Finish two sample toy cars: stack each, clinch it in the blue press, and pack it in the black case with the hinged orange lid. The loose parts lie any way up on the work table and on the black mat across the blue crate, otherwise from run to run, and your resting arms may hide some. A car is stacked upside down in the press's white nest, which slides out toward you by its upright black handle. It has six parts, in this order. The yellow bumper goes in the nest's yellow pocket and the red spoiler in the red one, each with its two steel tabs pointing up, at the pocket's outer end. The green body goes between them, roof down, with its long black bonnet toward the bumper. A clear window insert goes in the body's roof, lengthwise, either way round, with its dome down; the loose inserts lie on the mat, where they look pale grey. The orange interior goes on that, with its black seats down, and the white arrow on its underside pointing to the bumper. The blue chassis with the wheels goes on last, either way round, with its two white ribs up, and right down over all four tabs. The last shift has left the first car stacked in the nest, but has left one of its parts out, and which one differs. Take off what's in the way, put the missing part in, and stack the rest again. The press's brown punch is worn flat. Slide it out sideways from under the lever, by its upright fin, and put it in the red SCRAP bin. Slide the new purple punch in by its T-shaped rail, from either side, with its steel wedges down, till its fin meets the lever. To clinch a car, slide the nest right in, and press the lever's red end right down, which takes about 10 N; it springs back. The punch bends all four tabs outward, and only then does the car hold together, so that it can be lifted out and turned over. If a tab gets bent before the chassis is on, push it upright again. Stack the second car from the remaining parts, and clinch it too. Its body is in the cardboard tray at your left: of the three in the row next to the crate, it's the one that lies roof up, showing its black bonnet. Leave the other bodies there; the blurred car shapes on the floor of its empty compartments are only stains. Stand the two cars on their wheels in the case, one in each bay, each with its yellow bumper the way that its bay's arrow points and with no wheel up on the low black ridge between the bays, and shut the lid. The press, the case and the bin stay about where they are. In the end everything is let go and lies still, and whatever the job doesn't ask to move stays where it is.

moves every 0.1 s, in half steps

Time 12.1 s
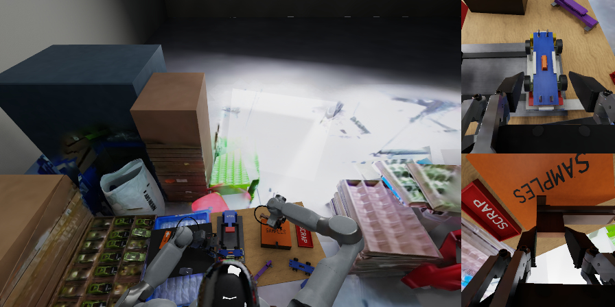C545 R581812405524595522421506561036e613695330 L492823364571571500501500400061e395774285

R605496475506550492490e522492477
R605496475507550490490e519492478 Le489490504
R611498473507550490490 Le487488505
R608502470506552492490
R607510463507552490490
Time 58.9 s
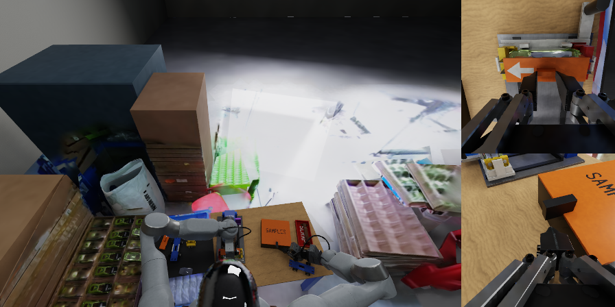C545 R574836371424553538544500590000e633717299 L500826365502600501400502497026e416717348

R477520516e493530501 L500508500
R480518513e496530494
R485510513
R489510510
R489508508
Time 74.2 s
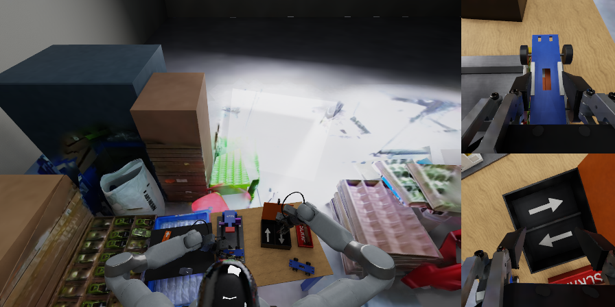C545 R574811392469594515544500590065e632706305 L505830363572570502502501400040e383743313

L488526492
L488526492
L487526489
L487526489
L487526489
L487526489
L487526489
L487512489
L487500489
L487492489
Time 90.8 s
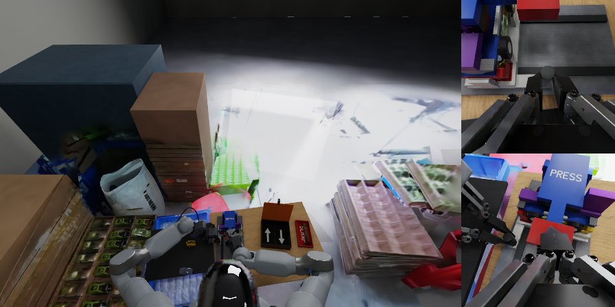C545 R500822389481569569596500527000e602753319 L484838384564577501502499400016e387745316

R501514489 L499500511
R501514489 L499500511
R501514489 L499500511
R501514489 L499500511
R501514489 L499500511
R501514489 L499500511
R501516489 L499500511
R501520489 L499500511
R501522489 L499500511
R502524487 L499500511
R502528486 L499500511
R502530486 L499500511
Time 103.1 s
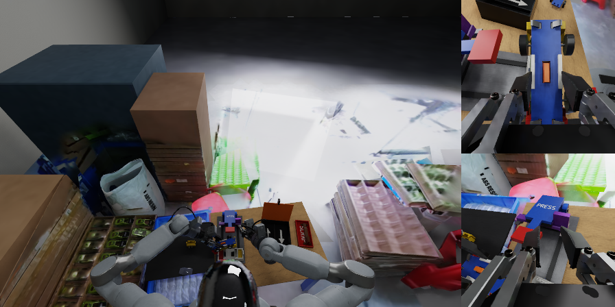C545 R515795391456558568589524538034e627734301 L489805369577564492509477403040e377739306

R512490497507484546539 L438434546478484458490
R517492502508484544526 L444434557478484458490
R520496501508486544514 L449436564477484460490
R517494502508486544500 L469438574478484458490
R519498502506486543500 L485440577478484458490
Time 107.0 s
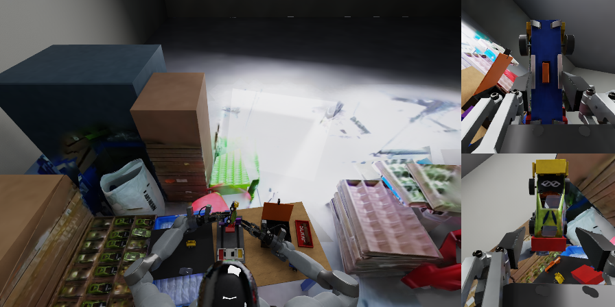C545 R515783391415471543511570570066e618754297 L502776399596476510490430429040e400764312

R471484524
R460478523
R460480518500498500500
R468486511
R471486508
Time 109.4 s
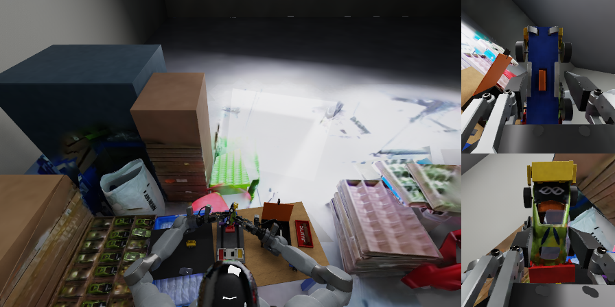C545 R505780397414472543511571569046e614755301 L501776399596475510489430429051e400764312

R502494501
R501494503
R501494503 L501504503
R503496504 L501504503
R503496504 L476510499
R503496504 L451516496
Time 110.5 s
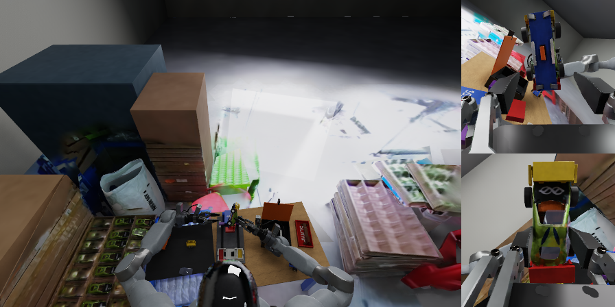C545 R508781396414473544513572568046e616753300 L485782395600497496495442418075e392754315

R522514495484508474490 L457520488532518535505
R515500487483508472490 L460520485533516534500
R511498481481508471490 L464518483534518534500
R517502479480508468490 L466516479535520533500
R520504481480508468490 L468512480534520530500
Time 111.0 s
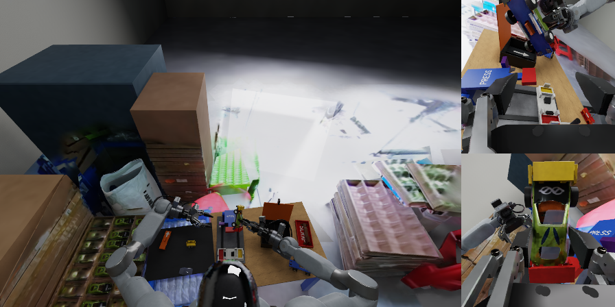C545 R515785395417508555541575551046e629738292 L475788391594531484494469405077e386743317

R524504483480508468490 L467518477534522530500
R528506484480508468490 L469518476537522529500
R533508487482508469490e520464476 L471516477536522526500
R537510489481508471490e515470478 L470518474536524526500e470452488
R541512493481510471490 L472518475536524526500e470450488
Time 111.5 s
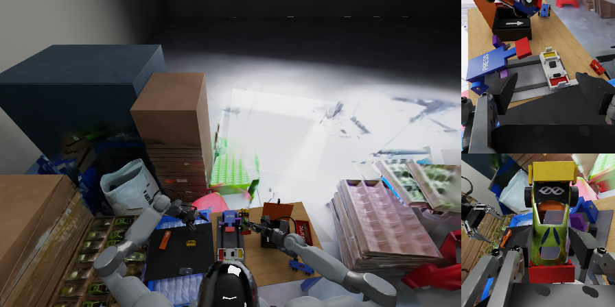C545 R525790392430543556567568531046e635727287 L466793385578560481478499403077e379733314

R544514497480510468490 L470518474535524528500
R546516498481508466490 L475520474536526526500
R549516499483508467490 L477518473537526525500
R555522502482510469490 L475518473535526524500
R557526505482510469490 L476518471534528525500
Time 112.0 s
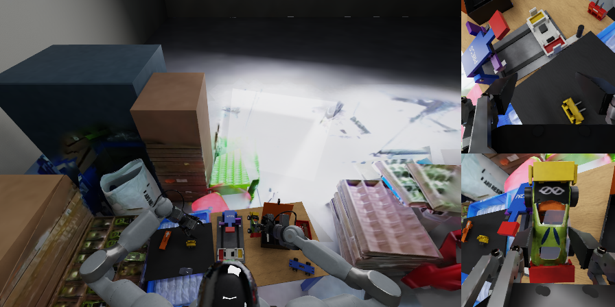C545 R539798391452572550587548513046e635724289 L457800380556582490453522414077e372726308

R556532509481510466490 L478520472534528525500
R561538512481512466490 L480520473535528524500
R561546512480510468490 L480522473534528525500
R564554511480510468490 L481522471533528525500
R558556513482512469490 L482524469533528525500
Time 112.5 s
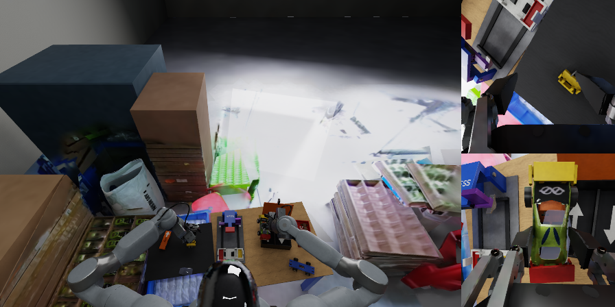C545 R554809393482591538598521497046e630727300 L450805375534594509428532438077e368722299

R553558510482510469490 L479528470532528526500
R539552508485508475490e473502551 L483528470530528526500
R530546506489506481490e476494544 L483528470530528526500
R527538504490506484490 L483532472529528527500
R523536502491506487490 L485534475529528527500
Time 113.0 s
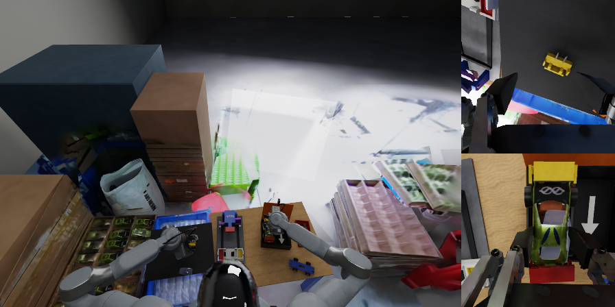C545 R562821394501596527599502490046e624729311 L443813371513594532408523469077e365721292

R513520504495502491490 L485536480529526527500
R508506502e498482513 L485538481528524529500
R506500501e502474510 L490536484523522527500
R508500502 L493532488516518521500
R507502499 L495526496515514516500
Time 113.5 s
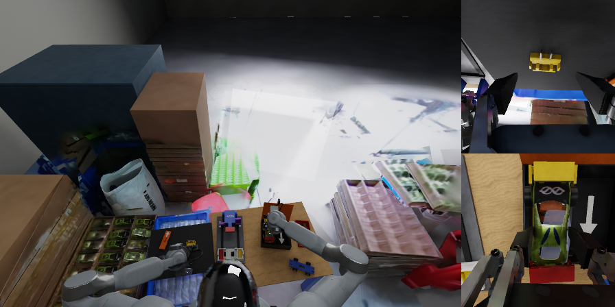C545 R562823394503597526599500490046e623727314 L439820370499585552400504492077e365724290

R507502499 L495524497513510515500
R506500501e503484504 L498516495507506508500
R506500501e503484504 L501508494e500510491
R508500502
R509502500 L496502500
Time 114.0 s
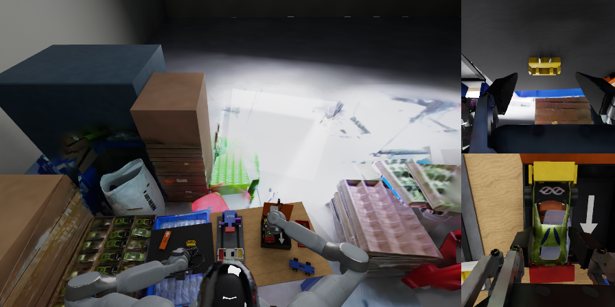C545 R562823394503597526599500490046e623725315 L439823369498583556400500496077e365726290

R507500499 L496502500
R506500501 L496500500
R506500501
R504500500
R504500500
R504500502
R504500502
R504500500
R504500500
R504500502
R504500502
R504500500
R504500500
R504500502
R504500502
R504500500
R504500500
R504500502
R504500502
R504500500
R504500500
R506514510503500499490 L503516512
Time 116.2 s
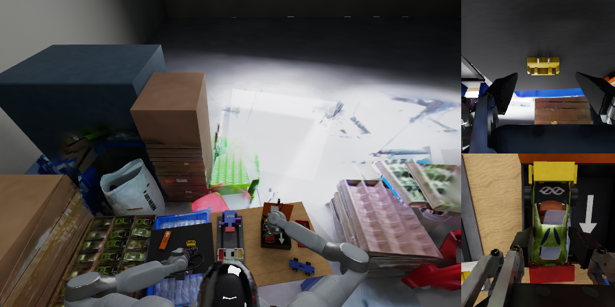C545 R562823395503596526599500490046e623725315 L438823370497583556400500496077e365727290

R509530518505498498490 L504532524497500501500
R509546509 L505538527
R505554498 L501536525
R504548495e489502513 L498530517
R504540495e491498514 L498526513
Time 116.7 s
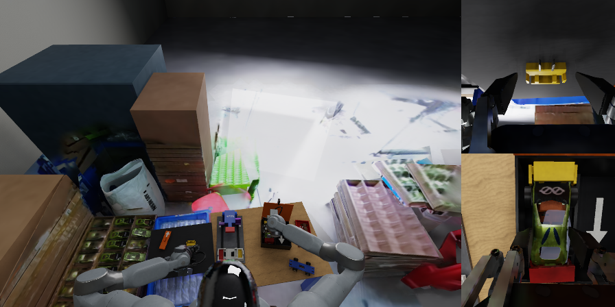C545 R563833396503596528600500490046e621728316 L439831375497583555400499496077e368731294

R506530501 L499518511
R505524503 L502514510
R504520500 L503510504
R504518497 L504504500
R503512499 L504502497501500498468
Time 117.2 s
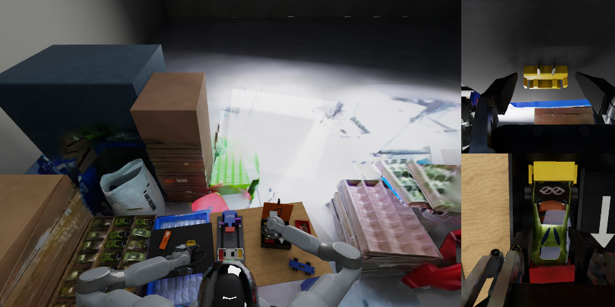C545 R563838396503596528600499490046e620729317 L439833377497583556400499496073e369732296

R503506499e498492508 L503502499501500498468
Re498490508 L501502498498500499478
L501500498500500500490
L501502498500500500490
L501502498500498500491
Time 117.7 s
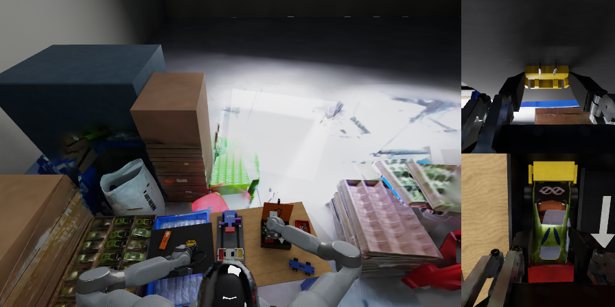C545 R563839396504596528600499490046e620728318 L439833377497583556400500496056e369732295

hold
hold
L504500497
L504500497
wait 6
R501500498500500500514
R501500498500500500511
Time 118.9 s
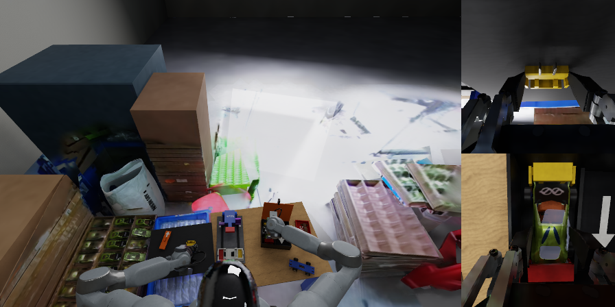C545 R564839396504596528600499490052e620727318 L439833377497583556400500495056e369732295

R500500500500500500508
hold
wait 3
R499480497 L500484500
R499458493 L500468500
R496440494 L505446504495494496490
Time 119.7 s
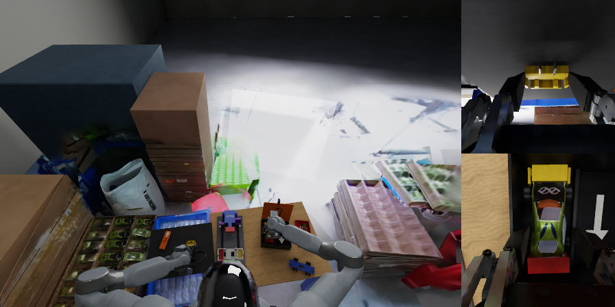C545 R564834395504596528599499490056e621725317 L439830375497584554400500494056e369731296

R495436496 L511434505492488489490
R494448495 L534432508487480480490
R495458496 L551442500479472474490
R497478496e504478502 L569450504480470473490
R498490499e501480507 L571460505479468474490e527530540
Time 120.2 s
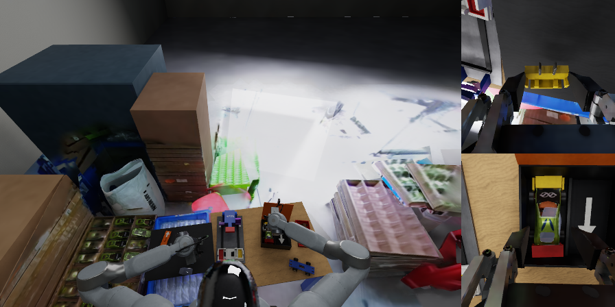C545 R563824395504596528599499490056e623721316 L452817373505593537406517469056e371731301

L572474503477468473490e530536539
L571482501476466471490
L568490497475466473490
L571492501477466473490
Re498486508 L572498499475466473490
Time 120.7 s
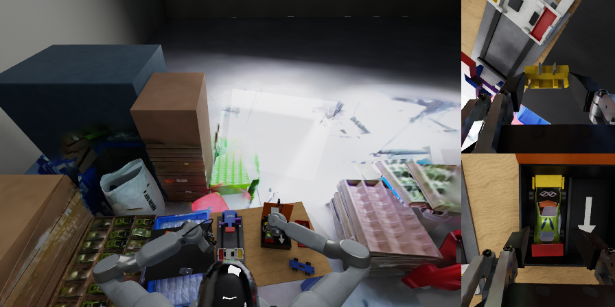C545 R563824394504596528600499490056e623719316 L473813371522596518427528438056e379740310

Re498484508 L570500498475466474490
L571504501475466474490
L573506500475468473490
L570512498475466473490
L570516498475466473490
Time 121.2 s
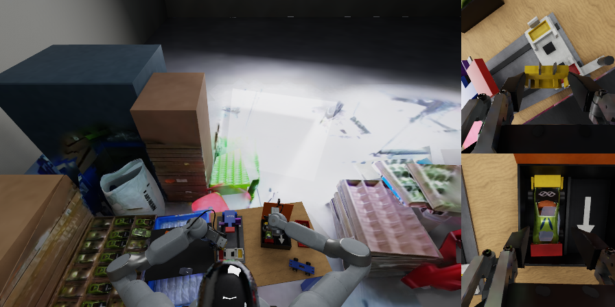C545 R564824394504596528599499490056e623717317 L493815368543590505457525413056e387750312

L571520496474466472490
Re496484509 L568522497474466472490
Re496482509 L565528498475466474490
L565534498475466474490
L550534498478472476490
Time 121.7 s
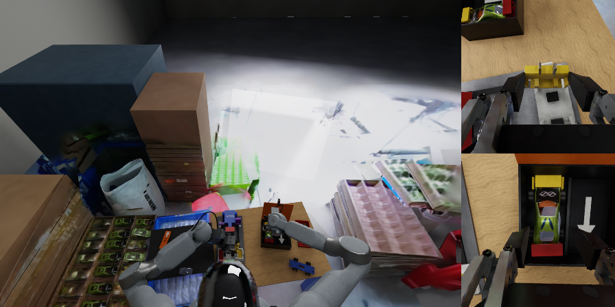C545 R563824394504596528600499490056e623715318 L512821366564577500489509401056e396764307

L534534499482476482490
L521528503486480487490
L517524502490486489490
L504516506495492496490
Re497490505 L499506506
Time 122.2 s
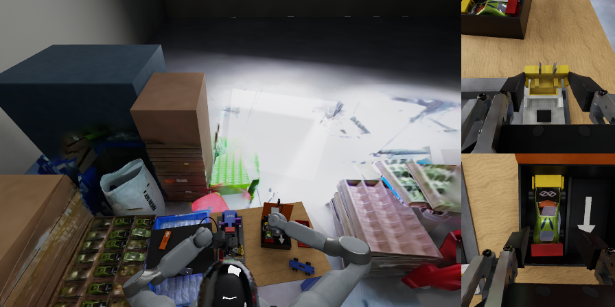C545 R563824394504596528599499490056e623715318 L518826365571571501502500400056e399770301

Re497490505 L497500507
L497500507
L497498507
L497498507
L497500507
L497500507
L497498507
L497498507
L497498507
L497500507
L497500505
L497500505
L498498504
L498500504
L498500504
L498500504
L498500504
L498498504
L498498504
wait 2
L497512501
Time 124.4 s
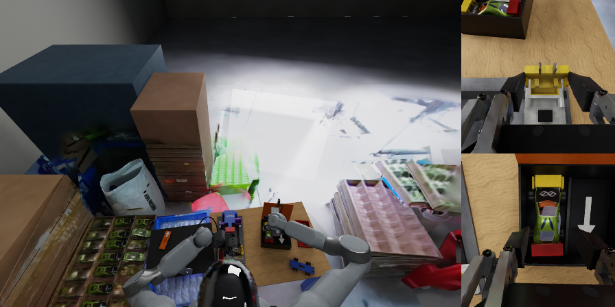C545 R563824394504596528600499490056e623714319 L517826366571571502503500400056e400771302

L497522501501500503490
L498526499500500504490
L503522495
L502518496
L500516496
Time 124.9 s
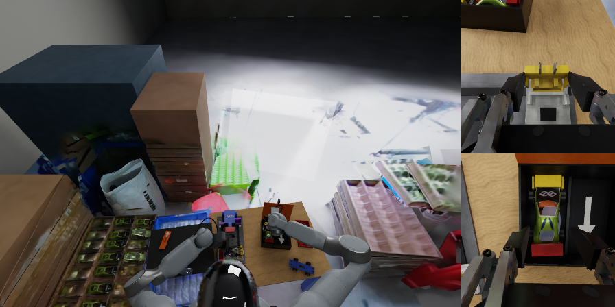C545 R563824394504596528600499490056e623714319 L517831367569572503503501400056e400771302

L502514496
L502514496
L502516496
L500512496
L500508496
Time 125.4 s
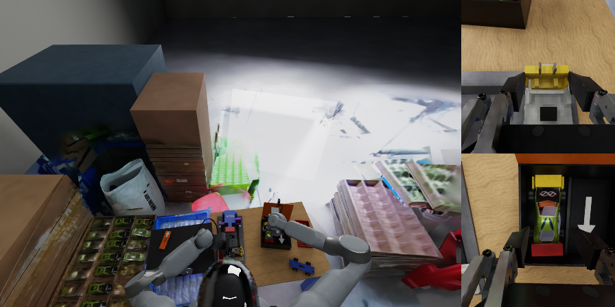C545 R563824394504596528600499490056e623714319 L517833367569572502503501400056e401772301

L502504496
L502504496
L502504496
L502504496
L502504496
L502502496
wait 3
L502504496
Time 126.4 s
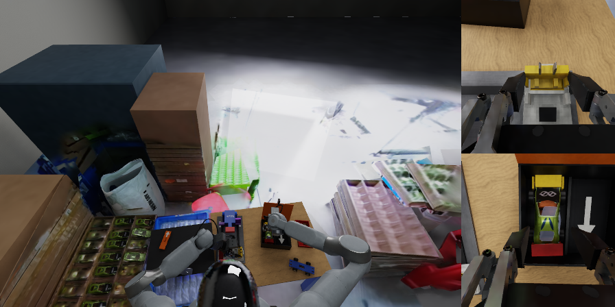C545 R563824394504596528600499490056e623714319 L517834366569572502503500400056e401772301

L503508495
L502510496
L500512500
L497508501
L498504499
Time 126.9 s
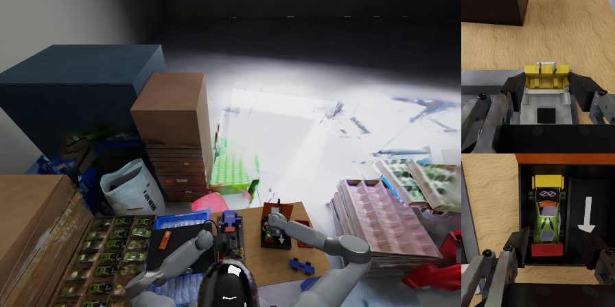C545 R563824394504596528600499490056e623714319 L517836366569572502503500400056e401772301

hold
hold
L500500500499500502514
L500500500499500502511
L500500500500500500508
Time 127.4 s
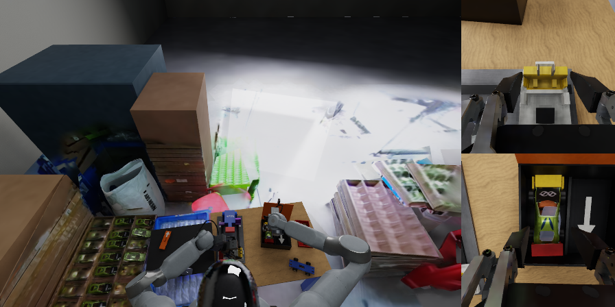C545 R563824394504596528600499490056e623714319 L517836365569572502503500400065e401772301

hold
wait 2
L486478502
L473460500
L476432495501510503500
L485412484503522504500
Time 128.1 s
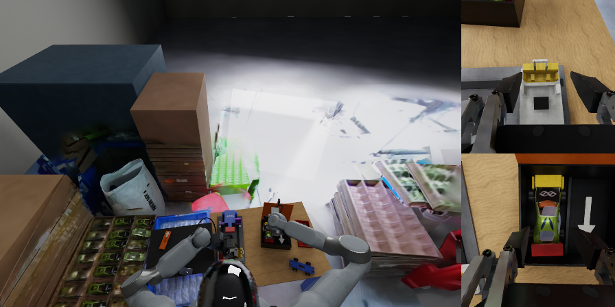C545 R563824394504596528600499490056e623714319 L513827364568573498497500400066e398768303

L506402474507536503512
L515408460506546505512
L521410452506550505508
L517414446508550506500
L505432429507550508500
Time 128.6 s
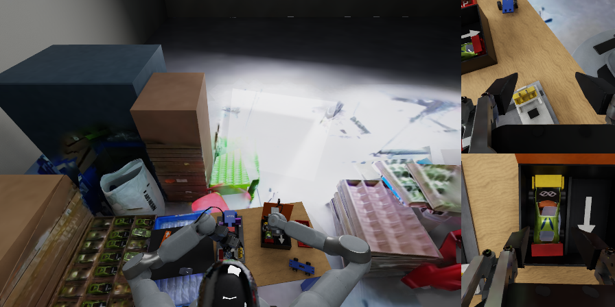C545 R563824394504596528600499490056e623714319 L515805351558577474457503410077e398757317

L496446420507548508500
L475488419505548507500
L459522425506550505500e482454523
L446558443505548507500e484456523
L441572467506548510500
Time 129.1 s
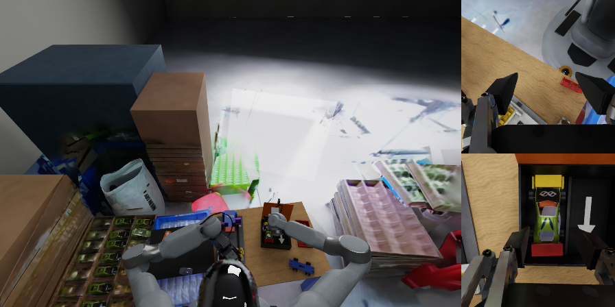C545 R563824394504596528600499490056e623714319 L506808333537582457421504439077e397749325

L441582480504546511500
L446582492505546509500
L453570500504538506500e517476530
L463556502502530505500e513468533
L469540509504522506500
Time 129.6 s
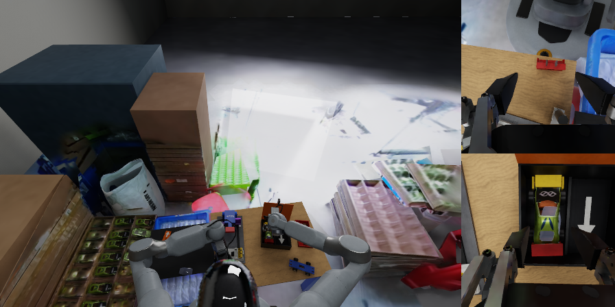C545 R563824394504596528600499490056e623714319 L494826330516585450404501471077e401746330

L480532506503516504500
L489516504501508503500e506482514
L497504501e503482512
L500498504
hold
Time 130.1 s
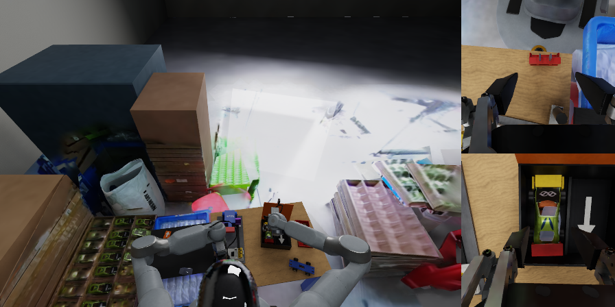C545 R563824394504596528600499490056e623714319 L492829331511586450403499476077e403744332

hold
L503516490
L506534478498502499500
L506542470
L505540471496500500500e511486514
L503532479e509474522
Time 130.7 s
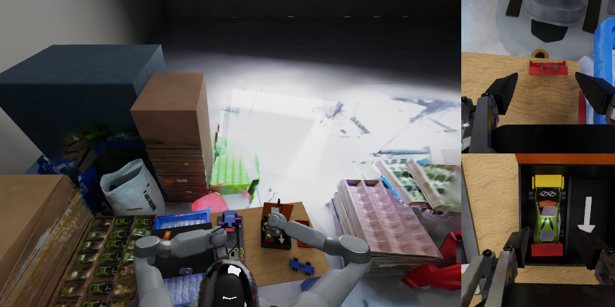C545 R563824394504596528600499490056e623714319 L494837325512585448403499477077e405745333

L497524492
L500518491
L503514490
L501510494500500500468e506484512
L499504497500500500469e505480513
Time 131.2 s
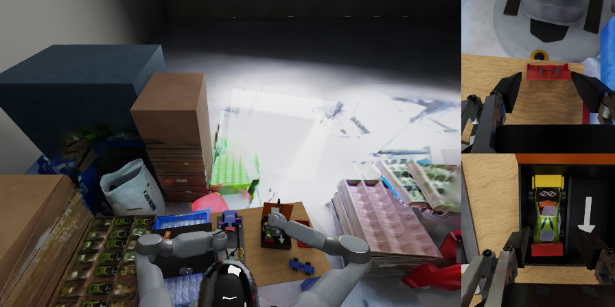C545 R563824394504596528600499490056e623714319 L494841323512585448403499477061e406743335

L496498503502502501479
L500498500500500500491
L501500498500500500491
L502500501500500500491
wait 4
L500484500
L500468500
L500448504501492498490
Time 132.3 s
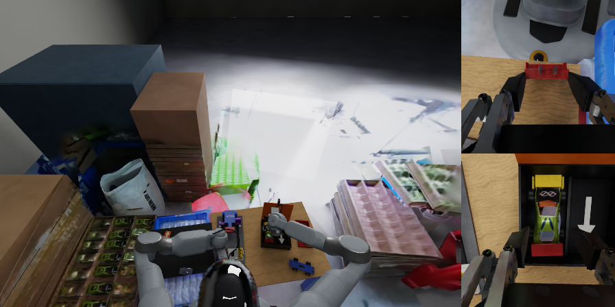C545 R563824394504596528600499490056e623714319 L494837323512585448403499476055e405739335

L499436506501484498490e466452501
L495430515502468501490e450446489
L493428523502456501490
L490432535502452501490
L492436545503452499490
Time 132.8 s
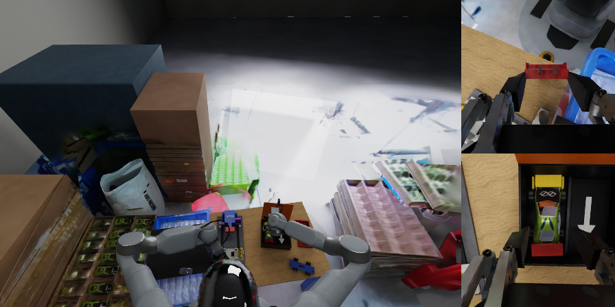C545 R563824394504596528600499490056e623714319 L493820330529585456418498443055e392729330

L488448557503452499490
L483460563502452501490
L482474569502450501490
L481484575502450501490
L480502575502450501490
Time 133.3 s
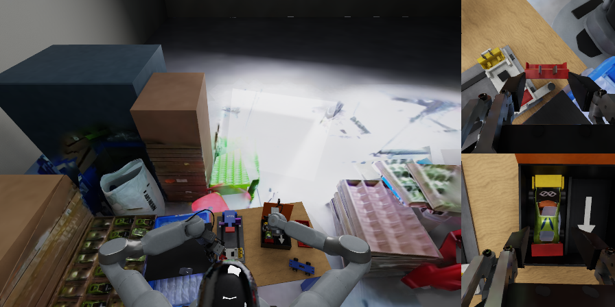C545 R563824394504596528600499490056e623714319 L489812348544586475452499412055e381726321

L478516574502450501490e480524464
L479534563500450500490e484534464
L483544558500450500490
L484548539499460502490
L488544525500468500490
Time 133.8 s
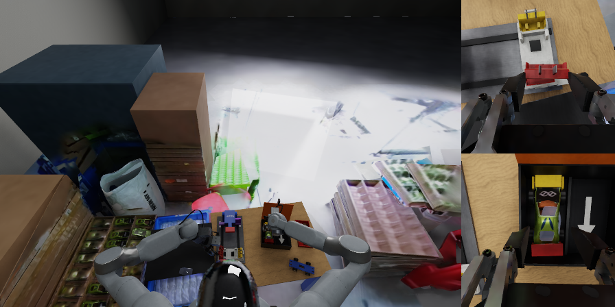C545 R563824394504596528600499490056e623714319 L485821364550586496492500400055e378732314

L491534514500476500490
L493528505499482502490
L498514504500490500490
L499504497
hold
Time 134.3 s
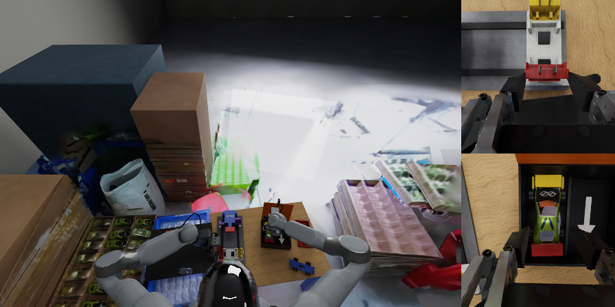C545 R563824394504596528600499490056e623714319 L484826365550587501503500400055e378735312

hold
L498512499501500498490
L498520499502498496490
L494524499502498496490
L494522499
L494520499
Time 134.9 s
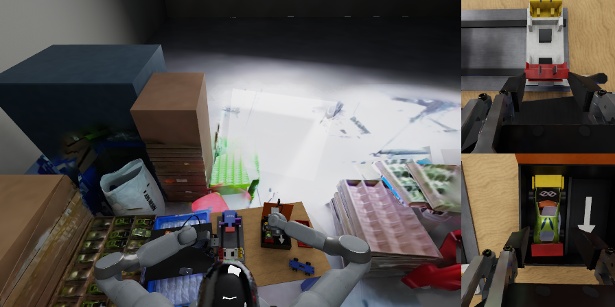C545 R563824394504596528600499490056e623714319 L484830365553585503504501400055e378737310

L496516498
L499512497
L501514498
L501516498
L501512498
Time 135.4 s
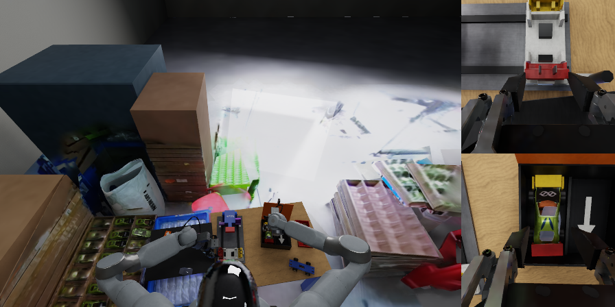C545 R563824394504596528600499490056e623714319 L484833365552585503504501400055e378738310

L498506499e501492507
Le501490507
hold
hold
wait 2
L502502501499500497490
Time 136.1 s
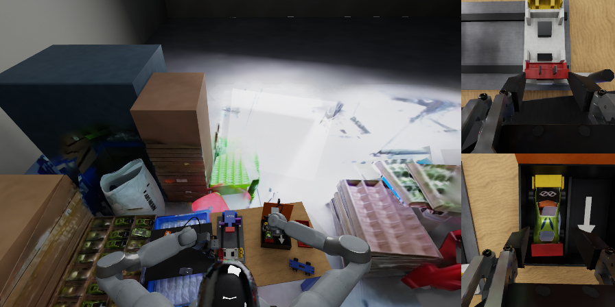C545 R563824394504596528600499490056e623714319 L484833365553585503504501400055e378737311

L502506501
L498510499
L502510496499500497490
L502512496
L499514497
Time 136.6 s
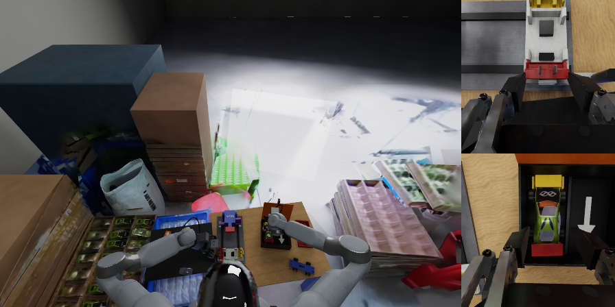C545 R563824394504596528600499490056e623714319 L484835365554584503504501400055e378737311

L502510496
L502506496
L499504497
L499504497
L499504497
L499504497
L499504497
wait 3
L500502500500500500514
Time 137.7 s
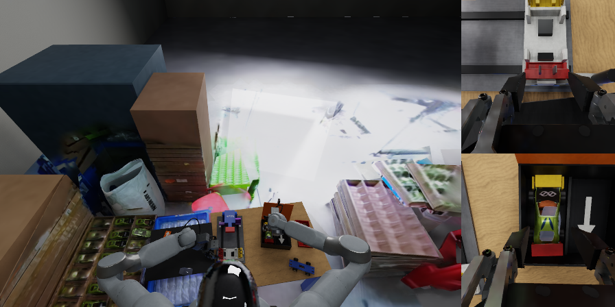C545 R563824394504596528600499490056e623714319 L484836365554584503504501400056e378738311

L500502500500500500511
L500500500500500500508
hold
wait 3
L491474500
L479452499
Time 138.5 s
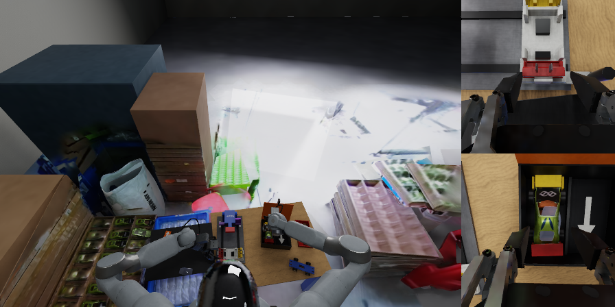C545 R563824394504596528600499490056e623714319 L483834364554584502504500400065e377737309

L464434520498486499500
L458430537497472496500
L447442554498460495491
L442456561495452496491
L436470558495448496494
